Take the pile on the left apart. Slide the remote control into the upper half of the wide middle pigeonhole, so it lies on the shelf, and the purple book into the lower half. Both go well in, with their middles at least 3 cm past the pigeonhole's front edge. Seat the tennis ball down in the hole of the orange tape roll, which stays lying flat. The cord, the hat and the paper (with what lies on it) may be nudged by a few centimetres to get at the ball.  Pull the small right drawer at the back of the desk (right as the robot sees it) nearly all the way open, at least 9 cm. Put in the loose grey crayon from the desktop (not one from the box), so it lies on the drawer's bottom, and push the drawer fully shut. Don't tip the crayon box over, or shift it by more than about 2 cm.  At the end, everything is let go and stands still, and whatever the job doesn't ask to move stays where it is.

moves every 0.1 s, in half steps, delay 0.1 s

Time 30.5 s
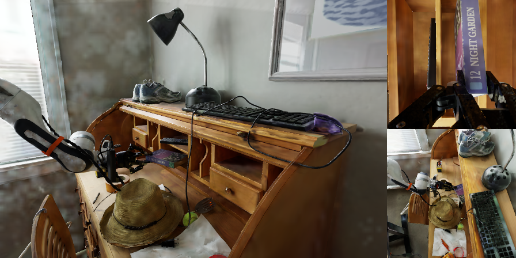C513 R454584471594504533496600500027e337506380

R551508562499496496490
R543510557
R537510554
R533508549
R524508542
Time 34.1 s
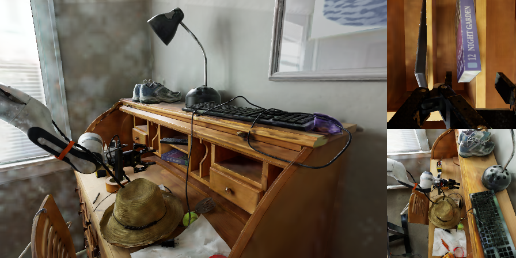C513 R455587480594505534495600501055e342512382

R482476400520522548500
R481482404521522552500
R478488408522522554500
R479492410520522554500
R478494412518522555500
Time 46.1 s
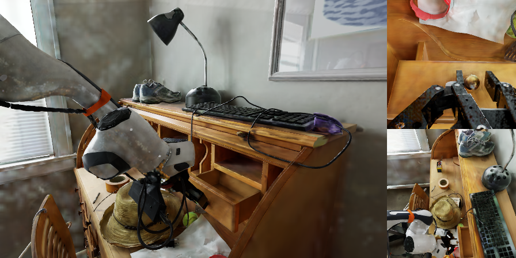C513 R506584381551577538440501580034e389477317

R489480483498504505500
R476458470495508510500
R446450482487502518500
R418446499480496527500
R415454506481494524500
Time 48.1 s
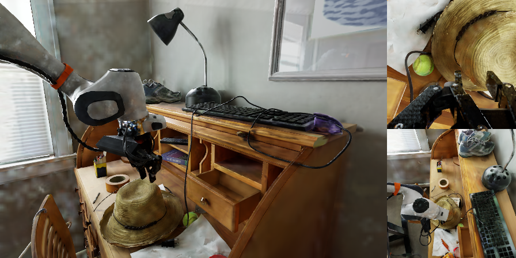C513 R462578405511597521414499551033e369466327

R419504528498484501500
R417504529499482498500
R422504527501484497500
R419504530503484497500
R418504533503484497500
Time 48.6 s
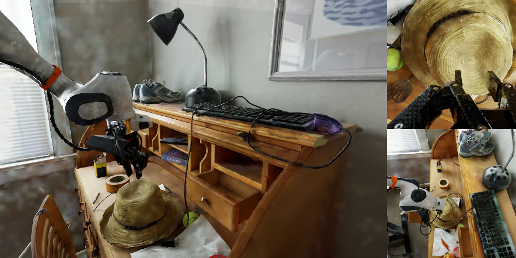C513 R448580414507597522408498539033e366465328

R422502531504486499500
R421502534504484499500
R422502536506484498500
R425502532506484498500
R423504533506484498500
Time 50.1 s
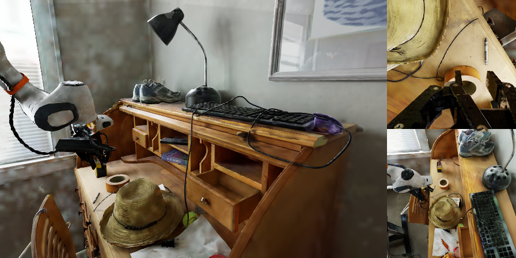C513 R405585440500595532400499503033e358464332

R444546540506486500500
R454566536506488500500
R464582535507488502500
R473584531507488502500
R481594529507490502500
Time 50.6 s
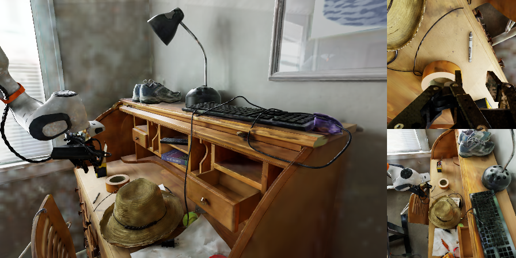C513 R394593447498593536400500493033e360467337

R487598528507492502500
R489594528507492502500
R491596533505494502500
R492596541505494502500
R497586544505496502500
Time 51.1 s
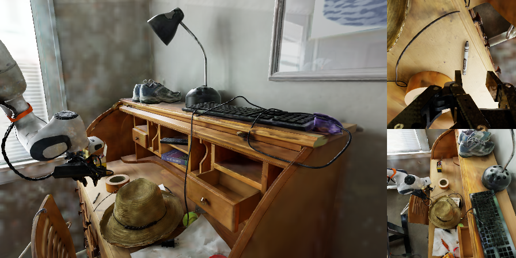C513 R390609449495592539401500487033e369475345

R500580545
R505574543
R508564540
R511554534
R511546530
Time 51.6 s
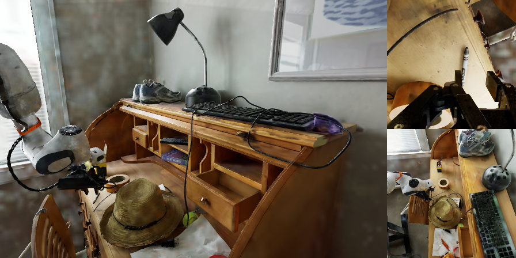C513 R388621454493591540401499485033e374484352

R512540527
R513536523
R512534521
R511532519
R511532519
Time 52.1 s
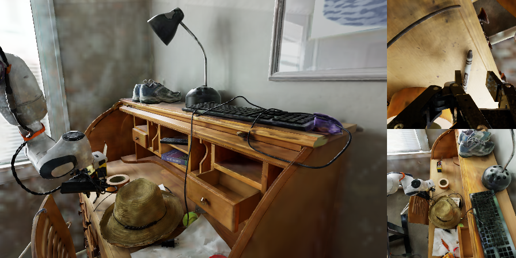C513 R388626457492591541401498485033e376488355

R511532519
R510526515
R511522513
R512516510
R512514510
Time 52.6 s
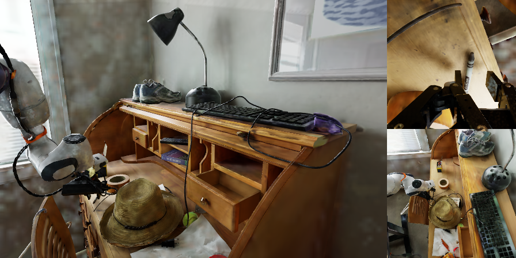C513 R388629458492591541401498485033e376491357

R512512508
R512514508
R509512507
R505510507
R501504504
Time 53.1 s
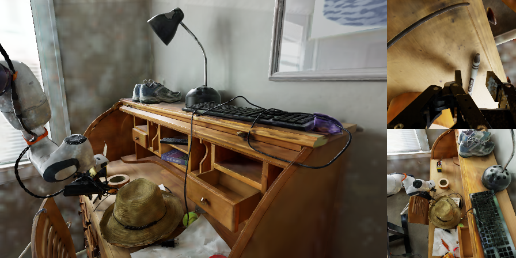C513 R389630459493591540401500484033e376492358

R501500502
hold
hold
hold
hold
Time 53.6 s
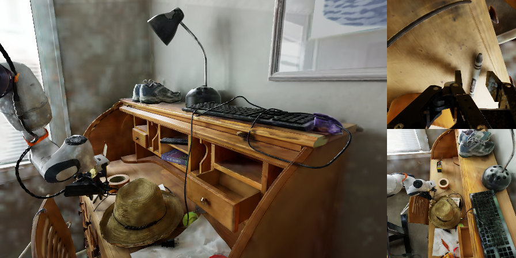C513 R389631459494591540401500485033e376492359

hold
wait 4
R497500497500500500467
R497502497499500498467
R497502497499500498469
R494502496500500500478
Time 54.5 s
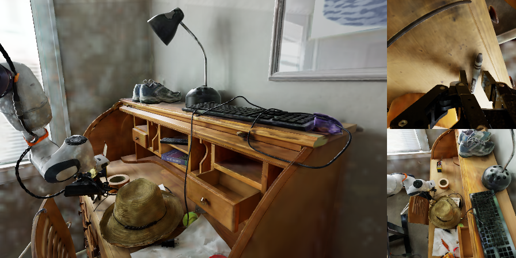C513 R389631460494591541401500486017e376492359

R494502496498500501487
R494502496498500501494
R496476484498500501494
R498450473498498501494
R501414457
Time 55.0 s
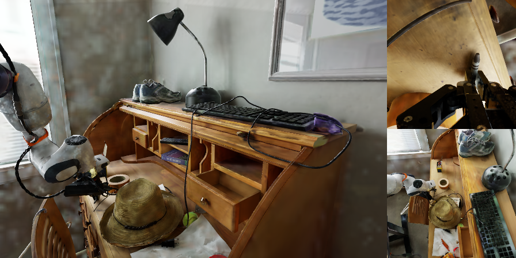C513 R389630460494591541401500486007e376491358

R501384440
R500366425
R500360415
R513366410493504503494
R527374411490508502494
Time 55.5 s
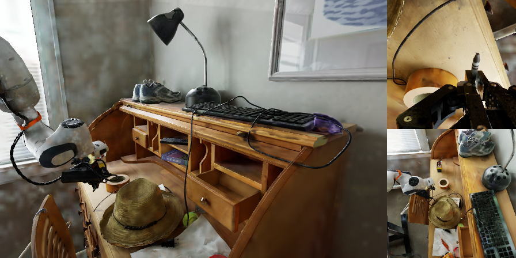C513 R393611455495591542401501487007e372479348

R552392416487514500494
R570406425486518503494
R574426436486522503494
R576440446487522505494
R566450458489520504494
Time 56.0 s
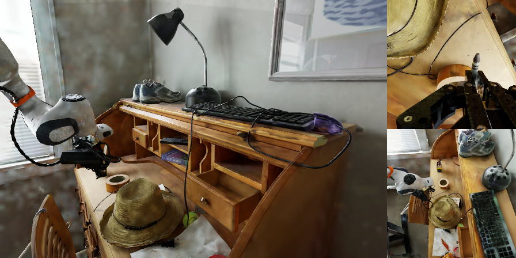C513 R405593443500593537400501498007e364467336

R567452468489520504494
R570452471489520504494
R567454473489518504494
R570454470489520504494
R571454467491522504494
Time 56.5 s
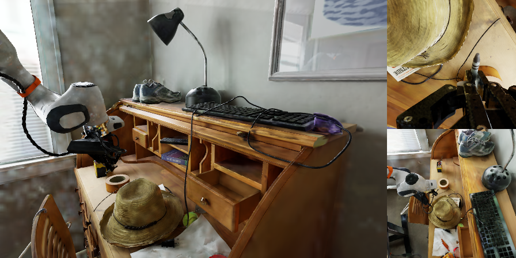C513 R420584438504595532401500512007e363465332

R567458468491522504494
R569460461493524503494
R569460457494526502494
R565464457494526502494
R565466450496528501494
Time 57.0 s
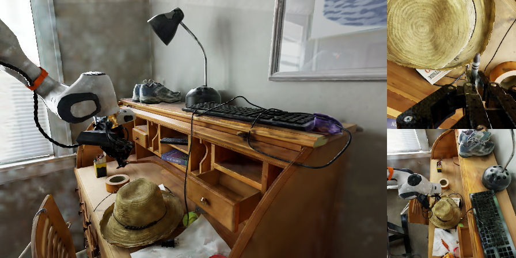C513 R434577432509596528404501528007e363465330

R566468448497532499494
R561472447497530499494
R562476443499534498493
R562478438503536497494
R554482444503532497494
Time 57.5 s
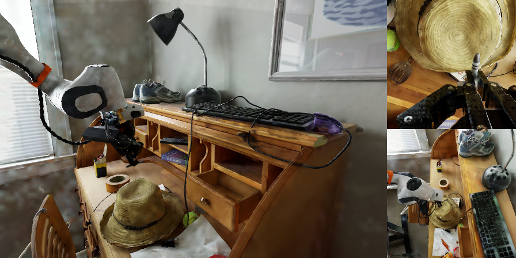C513 R447573422517595525412503548007e363464328

R555482441505534496493
R555484437504536494493
R547488442504532494493
R547488438504534494493
R550488434506536493494
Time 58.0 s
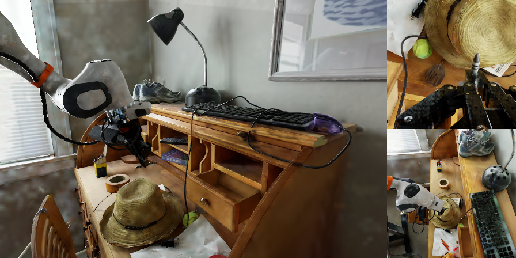C513 R460569413526594523425505567007e363463326

R544488441506532493493
R546488436506534493494
R549488432506536493494
R543490439505532496494
R547490438505534496494
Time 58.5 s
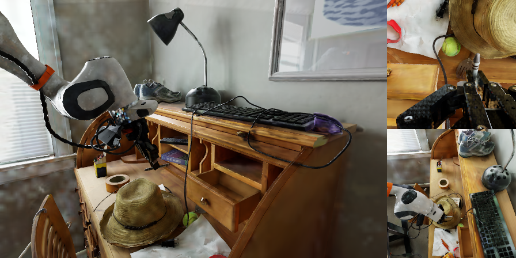C513 R471567402535592519443505582007e364463324

R551488436506536493494
R547488444504532494494
R553486442506534493494
R559486440506536493494
R555486447506532493494
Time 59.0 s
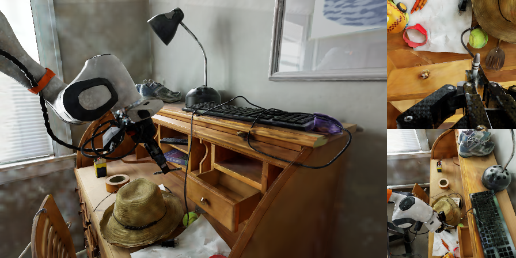C513 R481565391543589513463504593007e365463322

R566488454506530493494
R577490461505528492494
R582494467505526492494
R594502482505520490494
R603510496506512487494
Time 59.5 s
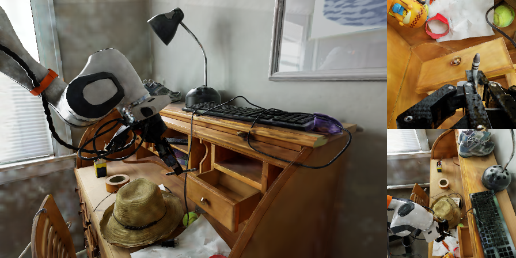C513 R492561381550586508482501598007e367464322

R603514506504508488494
R607518518503502486494
R610518527503496484494
R604516532503492484494
R607520535501490485494
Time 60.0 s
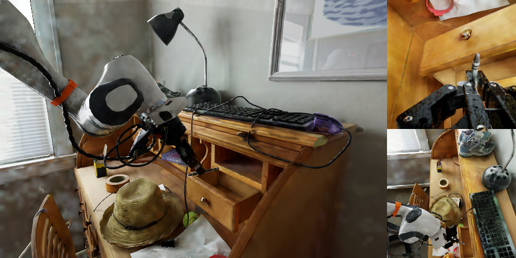C513 R508561382558581509486499599007e376469325

R609522534501490485494
R603520530500490487494
R584540520497492499494
R564560512495494510494
R543576507495496521494
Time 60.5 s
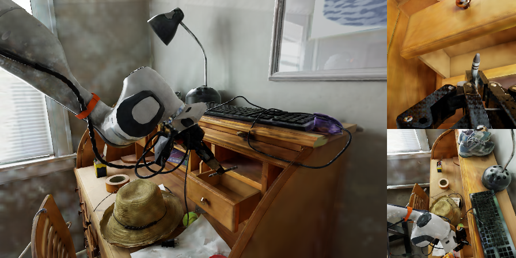C513 R522564387562577511483500598007e385478330

R530578506495496526494
R522560507497496520494
R522550509498494518494
R522542509497494516494
R521540509499492515494
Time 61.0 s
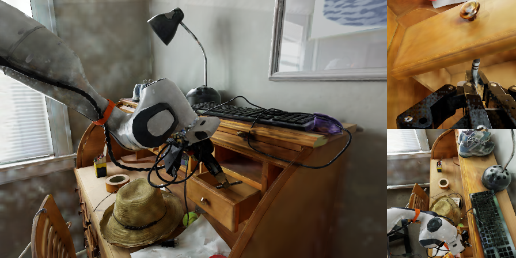C513 R525575387555583509482501598007e392485331

R518532508500494513494
R518530508500494511494
R517530506500492511494
R516530509500492511494
R516530509502492512494
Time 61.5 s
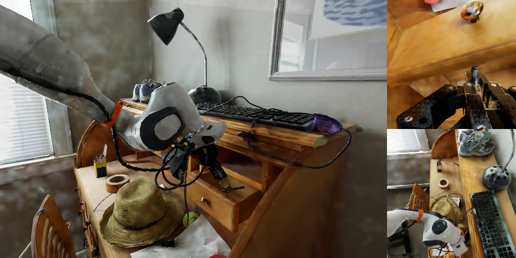C513 R527578388551585509480502598007e395489331

R515530507502492512494
R513524506502494510494
R512520504501494508494
R508514505503496507494
R506512504503496507494
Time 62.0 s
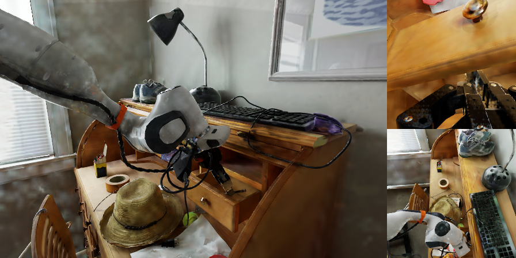C513 R529581388549587509478502598007e397492331

R503512503503496507494
R503512503503496507494
R505510502502496506494
R504508500
R503504501
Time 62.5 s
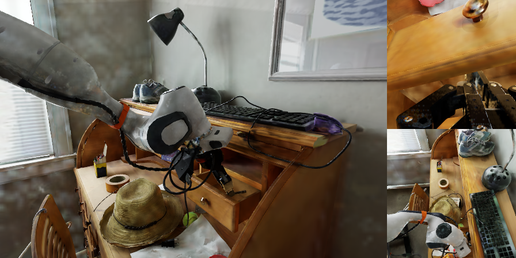C513 R529582389547588511477500597007e398493330

hold
hold
hold
hold
hold
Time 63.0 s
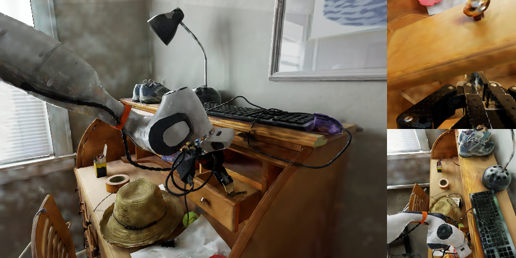C513 R530583389546588511476500597007e399494330

hold
R500500500500500500515
R501500502500500500515
R501500502500500500514
R501500502500500500506
R492476496501500497500
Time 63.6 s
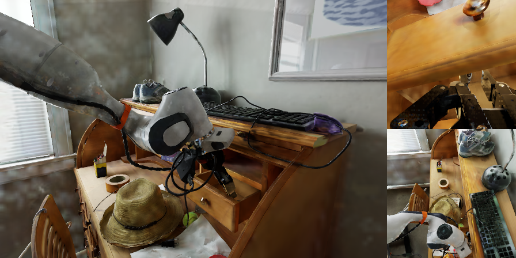C513 R530583389546588511476500597021e399494330

R484452491500500494500
R471420479502500489500
R456396467503498484500
R432396444504496482500
R412406420502496482500
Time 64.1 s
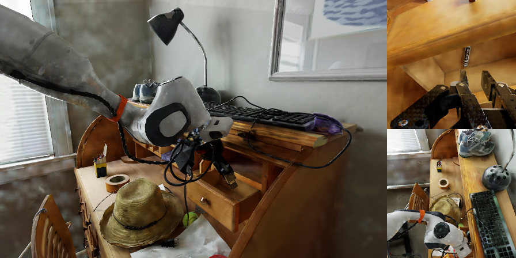C513 R529573389551585514476499597021e396489329

R400444403501496485493
R393478397500496487493
R396502404499496492494
R405534416500496494500
R415552427500496494500
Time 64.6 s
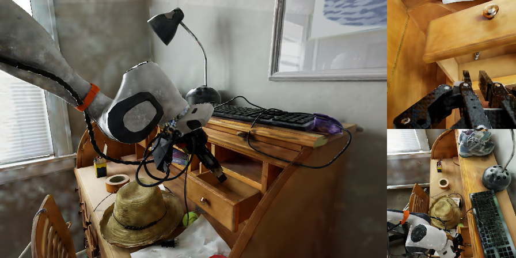C513 R519564377557581516473499596014e385475322

R430552443500496494500
R445564455500496494500
R456572463
R467556474
R501544502
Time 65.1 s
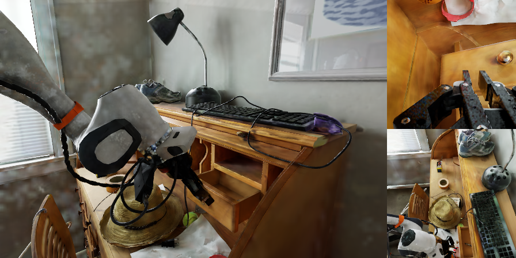C513 R511576368558580517472500596014e383473320

R532528529
R535514532
R557506543
R569502547
R562502539
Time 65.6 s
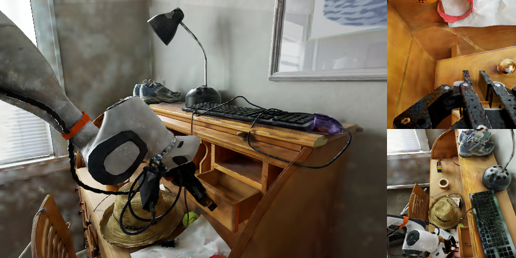C513 R514581372558579518470500595014e387477322

R571500546
R572500550
R566500546
R564500545
R558502542
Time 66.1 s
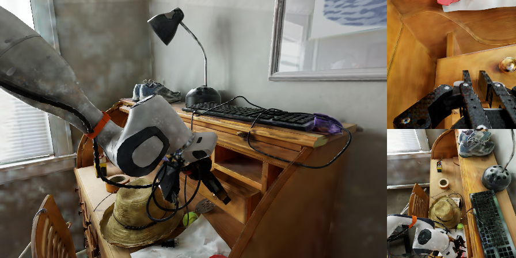C513 R524580379558579518470501596014e393484326

R555502537
R544502533
R538502528
R533502524
R529502521
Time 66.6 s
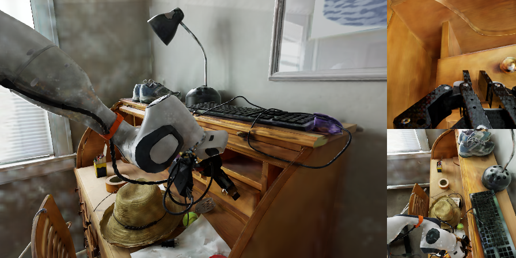C513 R531580384558579517471500596014e397490328

R527502520
R525502521
R525502521
R522500519
R520498520
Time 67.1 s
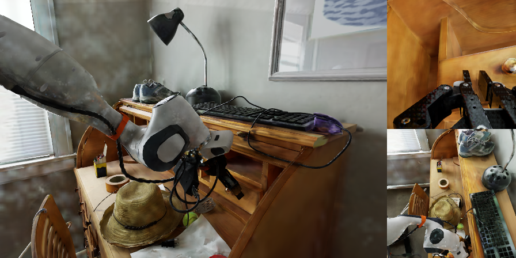C513 R534581386558580517472501596014e399493329

R518496521
R518496521
R518496521504500494500
R518496521504500494500
R518496521502500495500
R518496521502500495500
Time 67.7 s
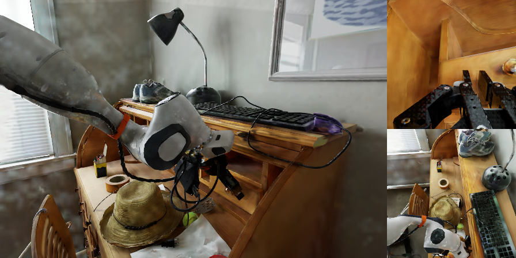C513 R534581385557581516472501596014e399494329

R518496521504500494500
R518496521504498494500
R518496521504498494500
R518496521504498494500
R518496521504500494500
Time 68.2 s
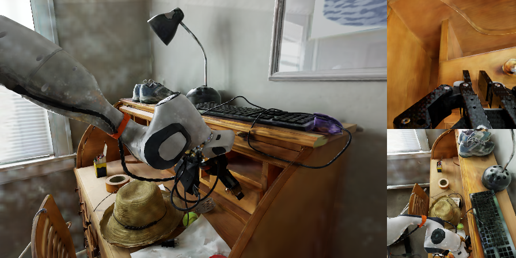C513 R534581385557581516472501596014e399493329

R518496521504500494500
R497486510500496494500
R475476496498492494500
R449466485493488494500
R425456470490486495500
R411456463489486498500
R398460461482478496500
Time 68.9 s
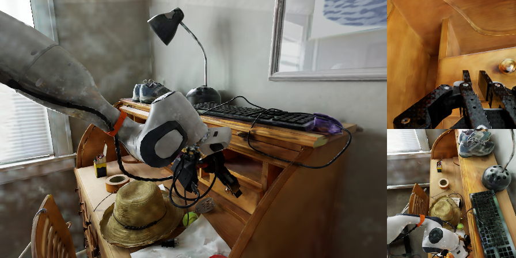C513 R532579385557581516467504594014e397490329

R390466462474470495500
R391478470472462493500
R395488477469458492500
R400492484471456492507
R406494488471456492507
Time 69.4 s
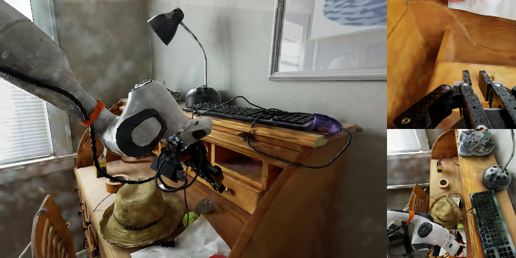C513 R518574382556582515450519584015e388479326

R408494489471454492509
R411492491473454491500
R413490490473454491505
R412490488473454491500
R412490488473454491505
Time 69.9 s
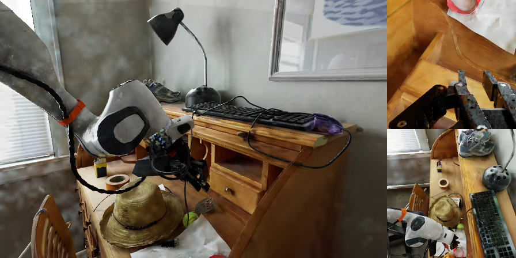C513 R507575383555582515430536562026e382473324

R413490490472454489500
R416492493472454489506
R418492497473454491500
R422494503473454491507
R426494508473454491500
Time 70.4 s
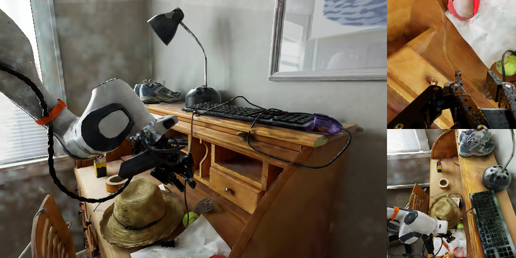C513 R496575384554582515418548532034e377469322

R432496513472454489506
R436498518472454489500
R440500522473454491506
R441502526473454491500
R443502530473454491507
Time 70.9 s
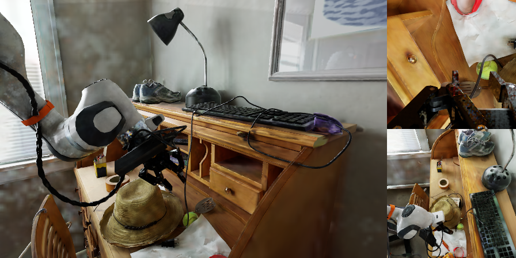C513 R489575389555582516417555498042e374467322

R445502529472456489500
R445502529472456489506
R446504527471456490500
R446504527471456492506
R446504527471456492500
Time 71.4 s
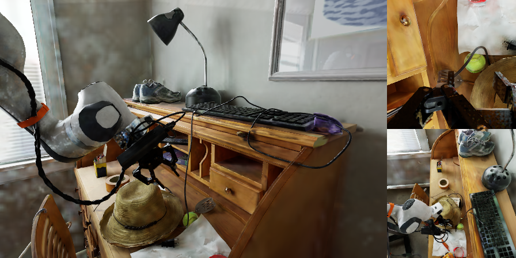C513 R483576397555582518426557466050e373467323

R448504528471456492507
R448504528471456490500
R454508530471456490507
R456512531471456490500
R483534530474464493512
